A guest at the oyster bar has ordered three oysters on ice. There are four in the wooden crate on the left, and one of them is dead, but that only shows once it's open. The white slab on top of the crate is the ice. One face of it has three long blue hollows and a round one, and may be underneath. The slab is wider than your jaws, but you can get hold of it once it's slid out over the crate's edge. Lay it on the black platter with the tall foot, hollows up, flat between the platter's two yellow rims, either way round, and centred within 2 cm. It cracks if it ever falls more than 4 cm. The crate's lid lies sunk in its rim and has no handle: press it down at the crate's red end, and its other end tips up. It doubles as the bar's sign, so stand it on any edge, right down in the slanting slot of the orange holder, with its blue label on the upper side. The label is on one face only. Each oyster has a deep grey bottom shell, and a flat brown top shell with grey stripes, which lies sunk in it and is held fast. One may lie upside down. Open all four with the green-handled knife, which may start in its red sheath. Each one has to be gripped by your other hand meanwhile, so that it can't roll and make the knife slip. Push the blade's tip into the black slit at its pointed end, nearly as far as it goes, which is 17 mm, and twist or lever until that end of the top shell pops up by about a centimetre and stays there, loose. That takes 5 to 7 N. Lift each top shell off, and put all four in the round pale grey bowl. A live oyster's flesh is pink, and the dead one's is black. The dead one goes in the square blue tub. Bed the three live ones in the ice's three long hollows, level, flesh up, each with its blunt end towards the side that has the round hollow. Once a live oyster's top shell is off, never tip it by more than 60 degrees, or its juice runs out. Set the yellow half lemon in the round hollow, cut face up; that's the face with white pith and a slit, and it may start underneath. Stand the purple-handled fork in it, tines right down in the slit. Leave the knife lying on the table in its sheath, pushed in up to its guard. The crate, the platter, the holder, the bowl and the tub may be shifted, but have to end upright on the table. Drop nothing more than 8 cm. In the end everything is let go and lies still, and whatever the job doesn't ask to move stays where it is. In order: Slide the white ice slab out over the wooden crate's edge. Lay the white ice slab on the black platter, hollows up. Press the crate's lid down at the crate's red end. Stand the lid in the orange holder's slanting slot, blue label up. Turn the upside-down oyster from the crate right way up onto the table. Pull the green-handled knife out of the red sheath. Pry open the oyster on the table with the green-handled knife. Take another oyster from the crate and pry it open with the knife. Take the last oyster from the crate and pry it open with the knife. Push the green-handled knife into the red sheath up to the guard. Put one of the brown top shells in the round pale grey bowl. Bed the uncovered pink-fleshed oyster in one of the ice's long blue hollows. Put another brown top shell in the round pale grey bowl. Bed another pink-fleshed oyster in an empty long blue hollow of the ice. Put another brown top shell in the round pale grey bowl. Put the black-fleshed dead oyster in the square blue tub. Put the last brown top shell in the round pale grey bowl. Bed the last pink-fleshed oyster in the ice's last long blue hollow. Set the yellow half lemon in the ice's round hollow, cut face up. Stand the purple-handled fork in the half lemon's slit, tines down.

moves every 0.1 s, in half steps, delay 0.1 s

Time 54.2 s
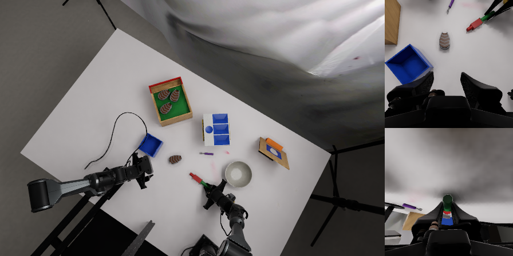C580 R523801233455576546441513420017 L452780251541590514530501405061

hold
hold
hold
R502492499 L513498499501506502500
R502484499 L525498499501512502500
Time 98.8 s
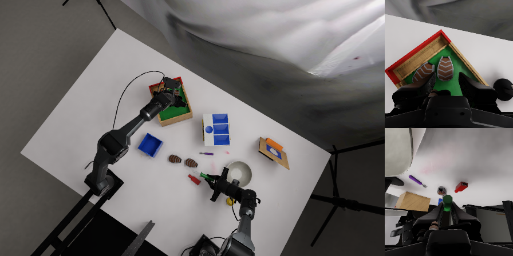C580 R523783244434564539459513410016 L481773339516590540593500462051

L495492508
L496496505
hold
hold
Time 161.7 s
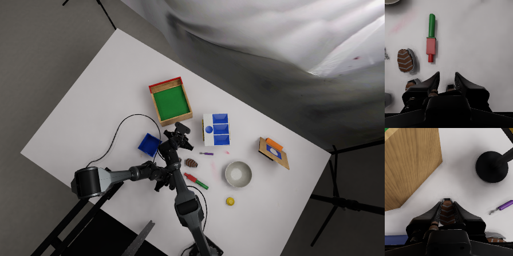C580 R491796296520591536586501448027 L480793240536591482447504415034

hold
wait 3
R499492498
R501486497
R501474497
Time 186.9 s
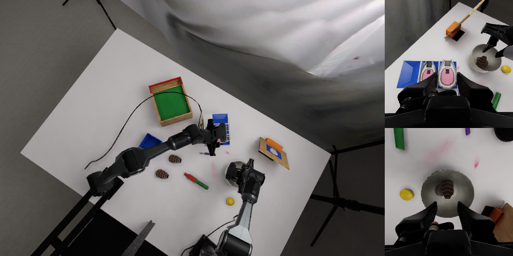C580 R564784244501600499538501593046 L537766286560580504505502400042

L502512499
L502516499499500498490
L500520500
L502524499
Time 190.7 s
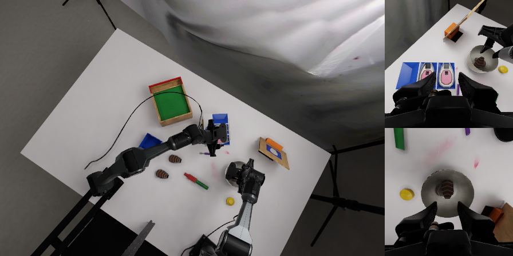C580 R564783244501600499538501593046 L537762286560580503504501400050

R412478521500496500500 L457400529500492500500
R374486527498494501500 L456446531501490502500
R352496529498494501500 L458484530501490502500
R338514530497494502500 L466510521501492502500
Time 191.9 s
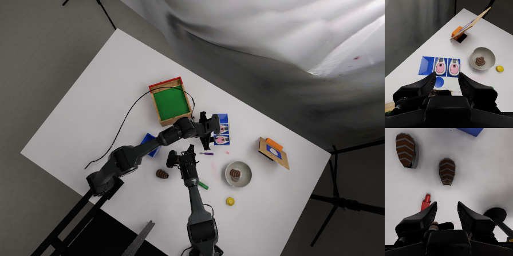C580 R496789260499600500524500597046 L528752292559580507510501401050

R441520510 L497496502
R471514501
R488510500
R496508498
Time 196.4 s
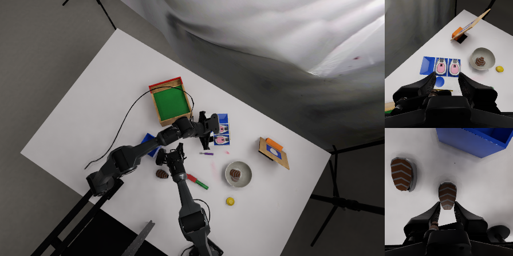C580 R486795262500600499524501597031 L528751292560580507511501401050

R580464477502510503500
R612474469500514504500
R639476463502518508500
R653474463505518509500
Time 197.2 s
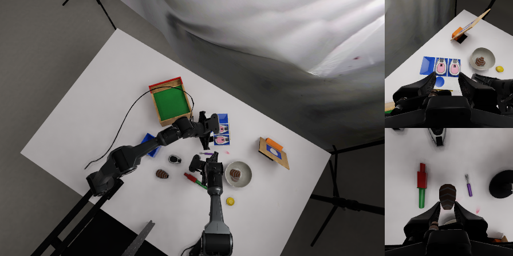C580 R529785251495600501542501591031 L528752292560580507511501401050

R653472459505518509500 L464532480501508502500
R647472458505518509500 L446546469502512503500
R622480461502514508500 L422570456501518506505
R598484469502510508500 L405584448501520506505
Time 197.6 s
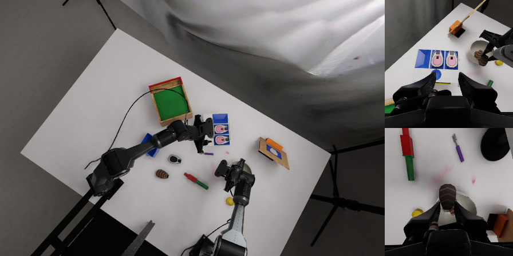C580 R552782245492600505552500586031 L521757288558581505506501400051

R560506483503506505500 L394594440501522506506
R532532490 L390596438501524506500
R512554497 L390596438503524505500
R503568501 L388596439503524505500
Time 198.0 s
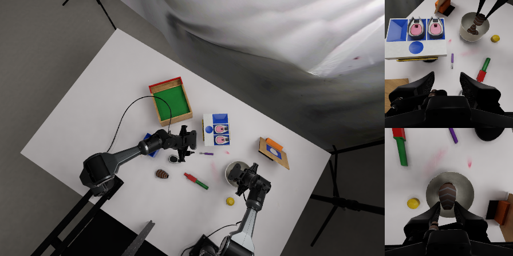C580 R563784242490599506555500584031 L499775276554584496492501400057

R500558500 L395590442501522506500
R500544500 L401584445501522506500
R500526500 L425564457500518504500
R499514498 L444548466499514503500
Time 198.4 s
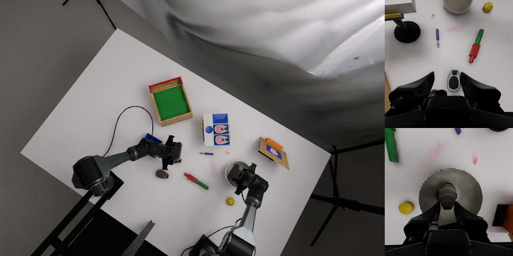C580 R563790242490599506554500584031 L484787267550586491481501402057

R499508498 L470526481500508500500
R498508497 L485512490
R498508497 L495504496
R498508497 L498502497
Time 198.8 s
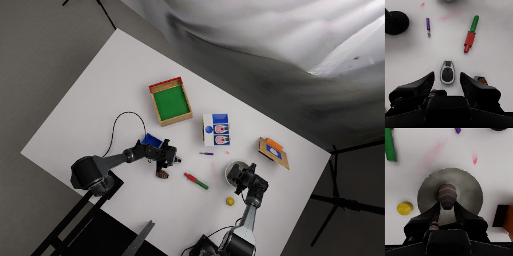C580 R563791242490599507554500584031 L478791265550586489477501403057

R498506497 L497504495
R498506497 L497504495
R498506497 L498504497
R498506497 L498502497
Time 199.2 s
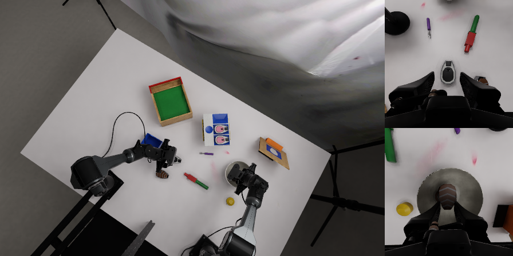C580 R563791242489599507555500584031 L478792265550586490477502403057

R498504497 L498502497
R498504497 L500502496
R498504497
R499504498
R499504498
R499504498
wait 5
R499504498498500501516
R499502498498500501516
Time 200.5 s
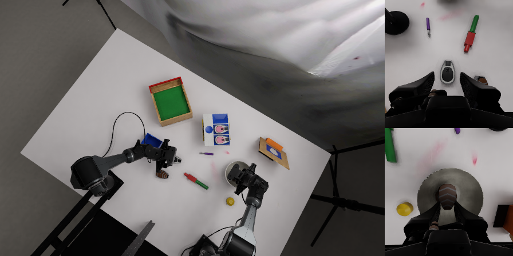C580 R563792242489599507555500584034 L478792264550586489477501403057

R501498502500500500509
R504488507
R505486509
R504486507
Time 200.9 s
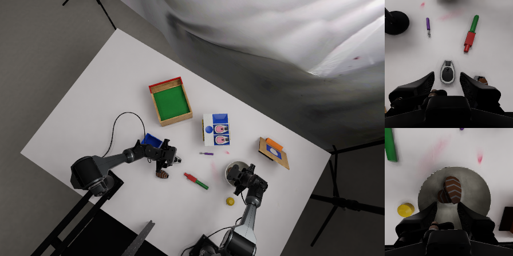C580 R562793241488599505555503584046 L478792264550586489477501403057

R504478507 L500502500
R504468507 L500506500499502503500
R502458503 L502512499
R499452498 L503514501500504500500
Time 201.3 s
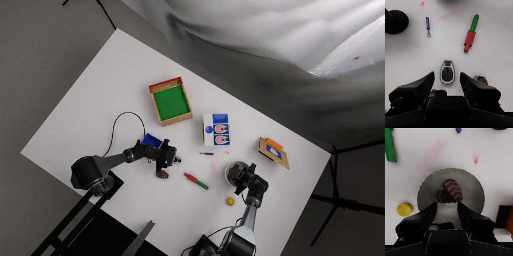C580 R563791242489599507555500584046 L478792264549586489477501403057

R500458496 L507518500
R500464496 L510522501
R500476496 L508526502
R500486496 L508526505
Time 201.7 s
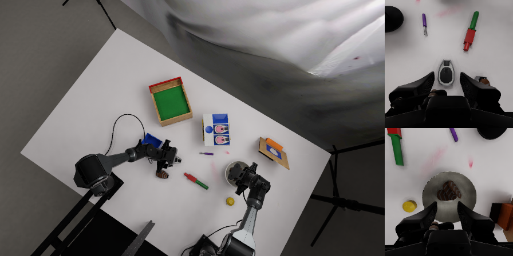C580 R562785243488599508554500584046 L479795264549586487475499403057

R501492495 L505520504
R500494496 L503514501
R501494495 L501508502
R501494495 L500504500
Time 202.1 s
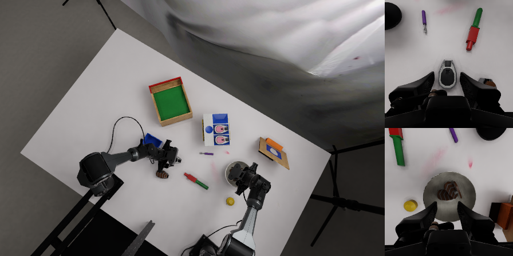C580 R562784243488599507555500584046 L479798264550586487476500403057

R501494497
R501496497
hold
hold
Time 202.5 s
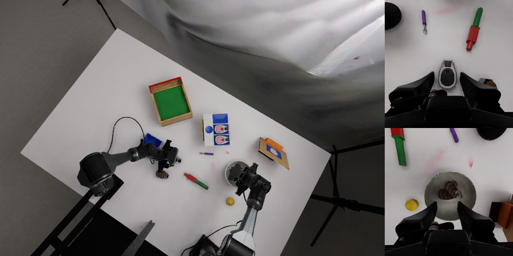C580 R562784242488599507555501584046 L480798264550586488475500403057

L498502501501502502460
L498502501500502500460
L498500501500500500460
L500500500500500500460
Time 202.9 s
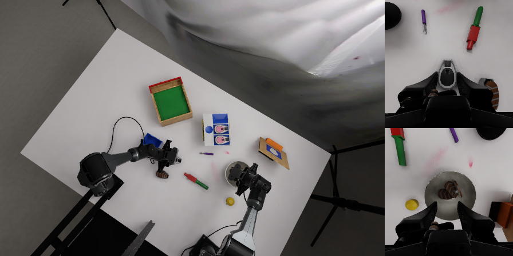C580 R562784242488599507555501584046 L479798264549586488475501403041

L498500501500500500460
L500500500500500500460
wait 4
L498492501
L498484501
L498468501
L500450500
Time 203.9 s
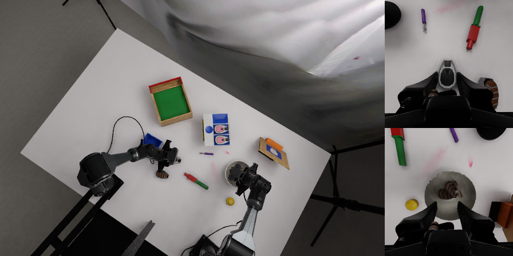C580 R562784242488599507555501584046 L479798264549587488475501403041

R488494500 L491432508503504501490
R479488501 L483422518504506502490
R446480500497496499500 L455422537508512509490
R416476497496494498500 L428428551509518515490
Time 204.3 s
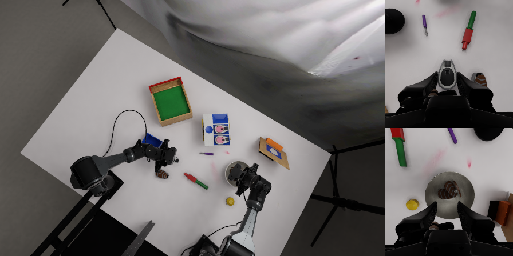C580 R562782242489599508556500583046 L476790265546588487472501404041

R377482497496490498500 L399442566511524522490
R354488498496490498500 L380454573514528527490
R337502498495490496500 L387474568513528525490
R332512501497490495500 L399488561513526522490
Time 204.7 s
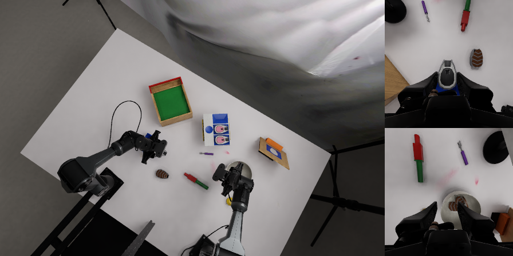C580 R542778242490599504551501586046 L460783275533593486461500408041

R332518504499492494500 L434502545511520514490
R333520505499492494500 L459508532510514508490
R333518505499492494500 L484524519505508501490
R332520504499492494500 L495540510
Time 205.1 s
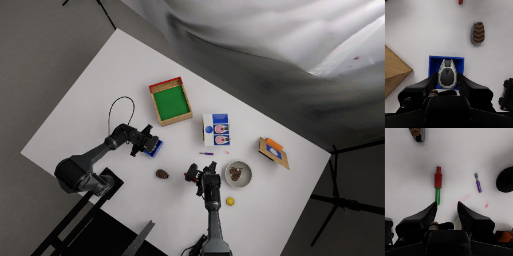C580 R514780241494600501545502589046 L448784281523596487451500413041

R334524507500492496500 L500552507
R338526507500492496500 L502554508
R353538505497492495500 L504542507
R366546502497492495500 L504530507
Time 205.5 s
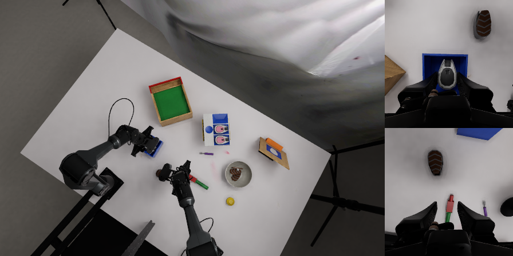C580 R488783242497600501540501591046 L448792281522597487449500414041

R400550500497494495500 L503514505
R423550500498496497500 L502506503
R455536499
R473524502
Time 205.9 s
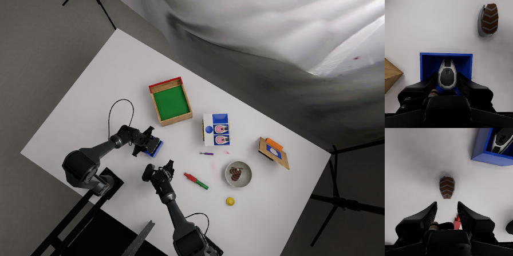C580 R471790242499600499537502593046 L448795282523597487449501414041

R486512504
R491508505
R490508503
R490508503
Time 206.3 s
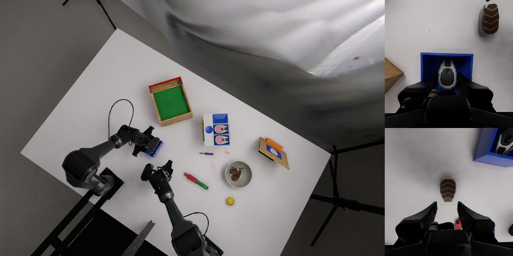C580 R471791242500600498538502592046 L448795282523596488450501414041

R490508503
R492506502
R495504503
R497500502
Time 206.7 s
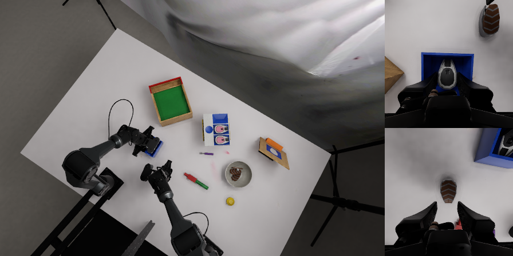C580 R470792242500600498537502593046 L448795282524596488450501413041

R498500501
hold
hold
L500500500500500500514
L500500500500500500514
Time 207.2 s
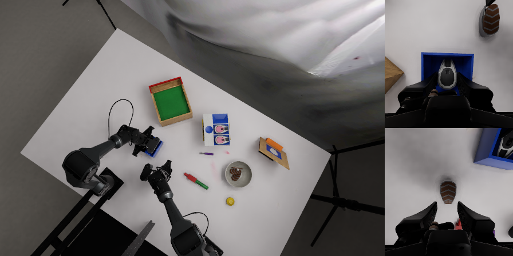C580 R470792242500600499537501593046 L448795282524596488450501413042

L500500500500500500512
hold
hold
hold
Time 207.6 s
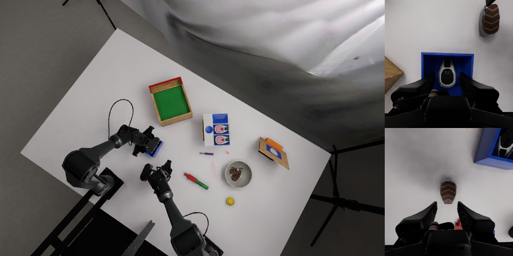C580 R470792242500600499537501593046 L448795282524596488450501413054

hold
R501502502 L500490500
R499504503 L500480500
R499510503 L500466500
R499518503 L498450501
R499522503 L511444514
R501526502 L522446524
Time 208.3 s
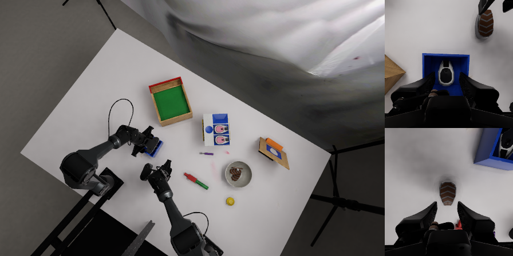C580 R469793243499600499537501593046 L448791282524596487450500413054

R502524499 L534462538
R505522497 L543474544
R506516494 L542488538
R508512493 L536494529
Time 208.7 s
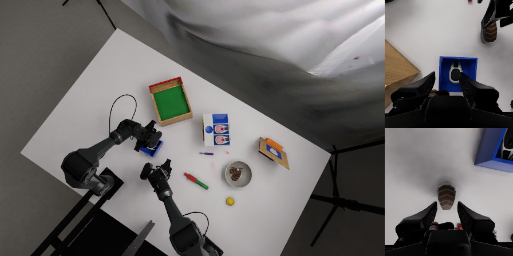C580 R468796244499600500537501593046 L454786289525596488451502413054

R508510493499500498495 L521494515
R508508493499500498495 L511494507
R506506494499500498495 L504494500
R506506494497500499495 L504494500
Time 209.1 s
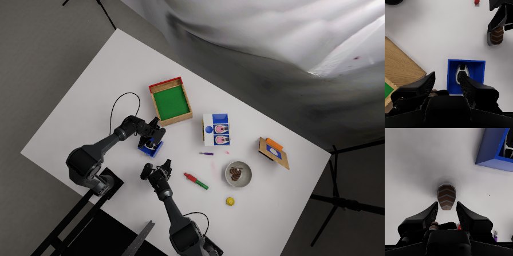C580 R469797243499600500537500593041 L456786291525596488451502413054

R504504495497500499495 L504494500
R502502496499500498495 L504494500
R502502496499500498495 L504496500
R503502498499500498495 L502498499
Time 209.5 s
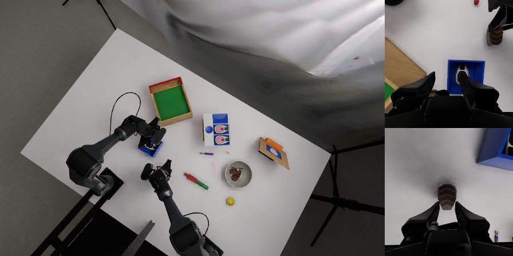C580 R469797243499600500537501593034 L457785291524596488451501413054

R502500499500500500495
R502500499500500500495
R502500499500500500495
R502500499500500500495
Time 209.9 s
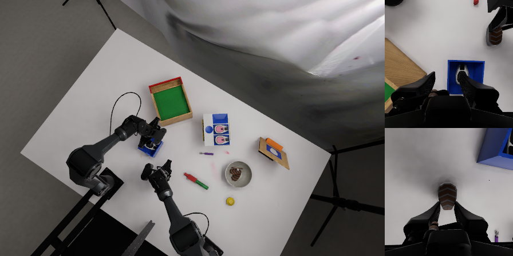C580 R469797243500600500537501593031 L457785291524596488450501413054

R502500499500500500508
hold
hold
hold
